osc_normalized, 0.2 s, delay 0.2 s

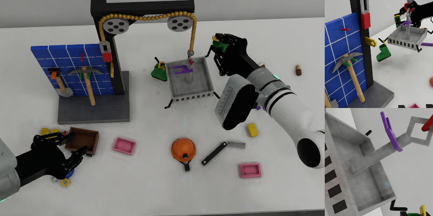R 537 -96 121, 86 36 -35, 47 -32 82, 22. L 316 204 142, 53 -61 -59, -76 -65 0, 30. Camera 102 53 794, 39 -2 -92, -6 -100 0

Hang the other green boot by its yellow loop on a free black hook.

[-0.034, 0.023, -0.030, -0.011, 0.003, 0.012, 0.67, 0.000, 0.000, 0.000, 0.000, 0.000, 0.000, 0.05]
